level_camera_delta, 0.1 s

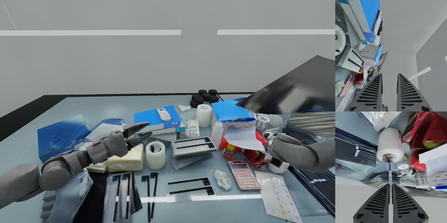R 627 506 522, 69 48 54, -62 0 78, 7. L -89 365 481, 78 -2 63, -13 -98 14, 41. Base. Camera 699, 0 50 87, 100 0 0

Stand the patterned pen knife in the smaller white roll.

R498502506502500501493 L500500500500500500501 B500500500
